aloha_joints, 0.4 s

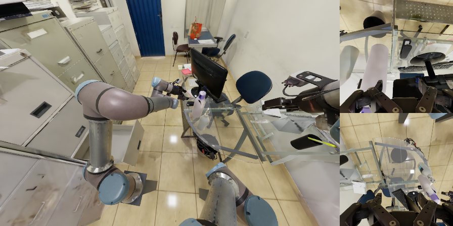R joints 44 -127 111 -95 -71 -40, 370 -369 433, 48 -2 -88, 3 100 -1, 87. L joints 68 -53 94 -172 -132 39, 690 -15 184, 20 -81 -55, 97 24 1, 87. Camera 57 26 771, 58 12 -80, 13 -99 -5
[1.194, -0.926, 1.632, -2.994, -2.311, 0.682, 0.99, 0.768, -2.221, 1.932, -1.650, -1.238, -0.703, 0.99]

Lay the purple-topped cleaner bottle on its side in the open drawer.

[1.222, -0.896, 1.717, -3.385, -2.446, 0.471, 1.00, 0.768, -2.221, 1.932, -1.650, -1.238, -0.703, 1.00]
